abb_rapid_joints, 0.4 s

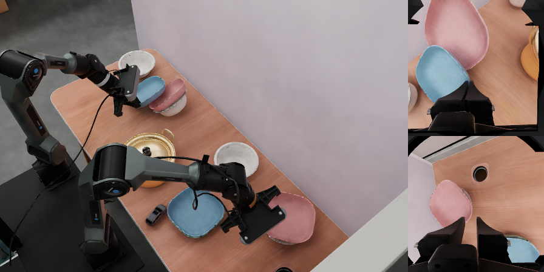R joints -34 102 -75 1 49 65, 346 -369 120, 30 -15 -94, -94 9 -31, 25. L joints 24 90 -43 -43 36 101, 321 209 66, 48 -24 -84, -63 -76 -14, 3. Camera -38 -667 1086, 36 49 -79, 81 -59 0
T_ROB_R: MoveAbsJ [-33.7,101.9,-74.9,1.0,49.3,64.8], vmax, fine, tool0;
T_ROB_R: g_MoveTo 24.7;
T_ROB_L: MoveAbsJ [24.1,90.4,-42.7,-42.9,35.5,101.2], vmax, fine, tool0;
T_ROB_L: g_MoveTo 3.2;

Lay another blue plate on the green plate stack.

T_ROB_R: g_MoveTo 25.3;
T_ROB_L: MoveAbsJ [24.2,88.0,-45.4,-38.8,40.0,96.2], vmax, fine, tool0;
T_ROB_L: g_MoveTo 0.0;
